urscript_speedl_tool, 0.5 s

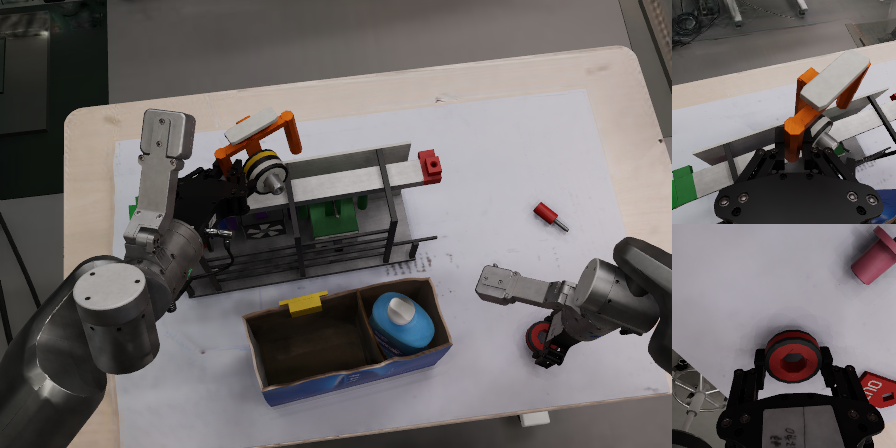R 301 1004 208, -4 100 3, 39 -1 92, 48. L -124 734 344, 24 53 81, 97 -14 -19, 14. Camera 1030, 0 93 36, 100 0 0

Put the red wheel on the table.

speedl(in_tool([0.000, 0.000, 0.008, 0.00, 0.01, 0.00]), a=5) # right
rq_move(22) # right
speedl(in_tool([0.000, 0.000, 0.000, 0.00, 0.00, 0.00]), a=5) # left
rq_move(255) # left
